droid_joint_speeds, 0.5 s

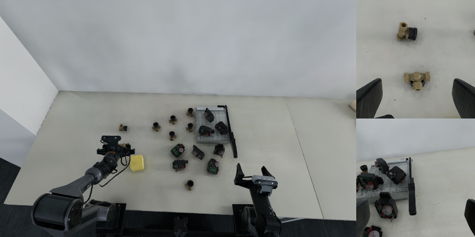R joints -4 1 1 14 19 -6, 179 -293 150, 96 0 -28, -4 -99 -13, 99. L joints -8 74 -18 -53 -12 47, 291 296 83, 71 9 -70, 6 -100 -6, 73. Camera -94 -2 937, 54 2 -84, 4 -100 0

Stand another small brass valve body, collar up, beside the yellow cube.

[0.00, 0.00, 0.00, 0.00, 0.00, 0.00, 0.00, 0.05, 0.19, 0.02, 0.82, -0.12, -0.88, 0.26]
